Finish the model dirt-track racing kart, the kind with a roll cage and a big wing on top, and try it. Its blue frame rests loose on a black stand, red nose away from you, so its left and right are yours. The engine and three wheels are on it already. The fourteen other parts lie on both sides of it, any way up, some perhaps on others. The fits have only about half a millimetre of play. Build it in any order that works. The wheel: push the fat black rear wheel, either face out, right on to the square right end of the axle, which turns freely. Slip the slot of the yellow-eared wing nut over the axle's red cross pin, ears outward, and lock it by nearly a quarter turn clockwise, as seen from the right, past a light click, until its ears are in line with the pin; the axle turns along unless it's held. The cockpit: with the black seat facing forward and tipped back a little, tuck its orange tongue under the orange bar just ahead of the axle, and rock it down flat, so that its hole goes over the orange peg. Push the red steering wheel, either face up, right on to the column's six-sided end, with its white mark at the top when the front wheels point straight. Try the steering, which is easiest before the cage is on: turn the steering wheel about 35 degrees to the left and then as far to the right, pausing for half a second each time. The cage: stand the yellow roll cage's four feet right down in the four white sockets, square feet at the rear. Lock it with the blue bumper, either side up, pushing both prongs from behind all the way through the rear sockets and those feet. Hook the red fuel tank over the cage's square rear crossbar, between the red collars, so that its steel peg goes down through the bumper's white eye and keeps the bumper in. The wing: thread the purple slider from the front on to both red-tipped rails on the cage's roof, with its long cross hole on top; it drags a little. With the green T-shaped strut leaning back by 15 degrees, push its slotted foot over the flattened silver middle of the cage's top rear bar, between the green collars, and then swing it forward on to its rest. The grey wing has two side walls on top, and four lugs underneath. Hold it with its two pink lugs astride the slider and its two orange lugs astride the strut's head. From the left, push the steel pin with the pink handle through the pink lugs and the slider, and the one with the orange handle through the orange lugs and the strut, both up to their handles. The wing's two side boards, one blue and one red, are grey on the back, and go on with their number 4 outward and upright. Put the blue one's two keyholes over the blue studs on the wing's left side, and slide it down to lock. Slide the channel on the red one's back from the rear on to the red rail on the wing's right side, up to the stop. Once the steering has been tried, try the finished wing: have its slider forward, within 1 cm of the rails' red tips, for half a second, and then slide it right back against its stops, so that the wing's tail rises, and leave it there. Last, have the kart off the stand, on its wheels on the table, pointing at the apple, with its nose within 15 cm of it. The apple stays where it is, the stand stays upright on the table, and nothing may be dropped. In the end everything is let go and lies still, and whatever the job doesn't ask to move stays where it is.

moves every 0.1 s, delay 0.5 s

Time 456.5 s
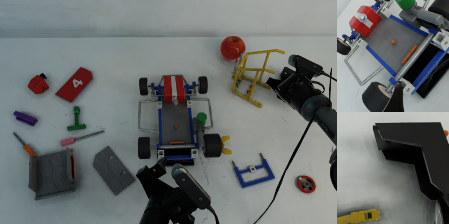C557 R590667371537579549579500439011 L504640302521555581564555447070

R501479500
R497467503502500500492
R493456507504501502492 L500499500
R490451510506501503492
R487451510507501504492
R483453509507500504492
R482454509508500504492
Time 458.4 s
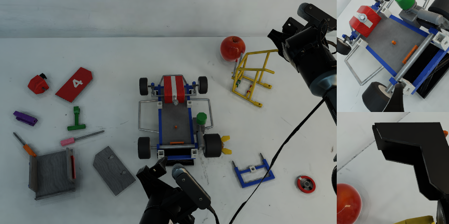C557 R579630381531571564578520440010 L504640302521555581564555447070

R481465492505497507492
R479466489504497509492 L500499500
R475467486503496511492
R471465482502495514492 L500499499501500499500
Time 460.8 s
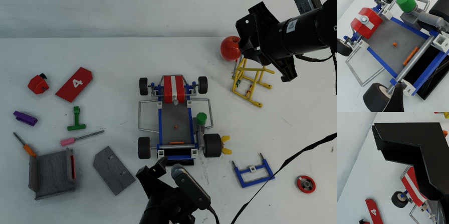C557 R538602351468580551548560436010 L504639302521554582565555447070

R472509462482502520492
R473509464482502519492
R472509467483503519492 L501499500
R472509469483504519492 L501498500
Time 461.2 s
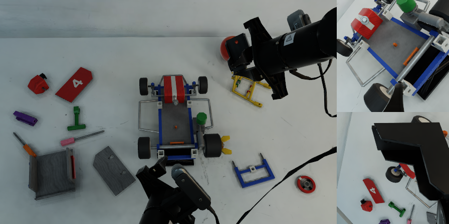C557 R532606342457581540539557427010 L504639302521554582564555447070

R469513474483504520492 L501498500
R467516478483505520492
R467521488486505517492
R467525496489504515492
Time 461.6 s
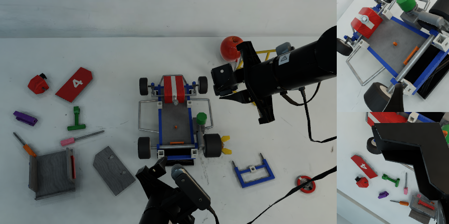C557 R525611330443578525527546416010 L504639302521554582564555447070

R469528501491504512492
R479520502494503509492
R483518503495502506492
R485517504497502505492
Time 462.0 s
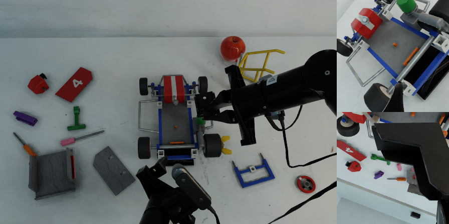C557 R516617321430570513515532407010 L504639302521554582565555447070

R486518504497502505492
R488517503497502504492
R490513502497502504492
R492510501498501503492
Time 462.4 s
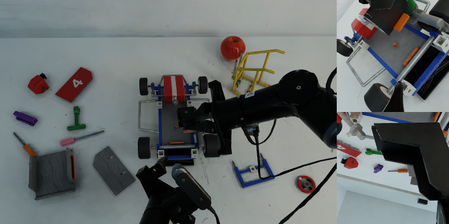C557 R507626321423563509509524403010 L504639302521554582565555447070

R494508500499501503492 L500500500
R495508499 L500500500
R496509499
R496509499 L500499500501501499500
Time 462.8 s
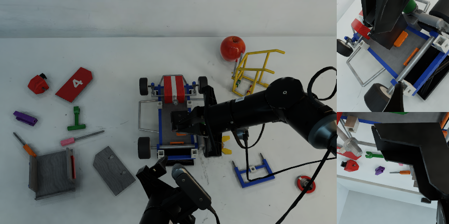C557 R504632323422562509507522403010 L504639302521554582565555447070

R497508499
R497505499
R497502499 L499502499
R498500499 L499503499
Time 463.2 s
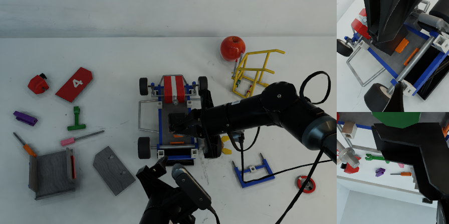C557 R503635323421561509506522403010 L504639302521554582565555447070

R498500498 L499502499
R498500499
R498500499
R498500499
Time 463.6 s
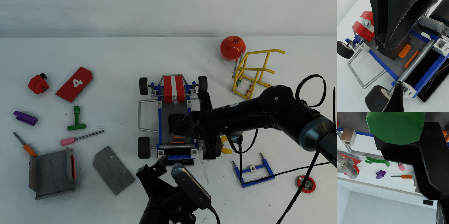C557 R503637323421561510505522403010 L504638302522553582565555447070

hold
hold
hold
hold
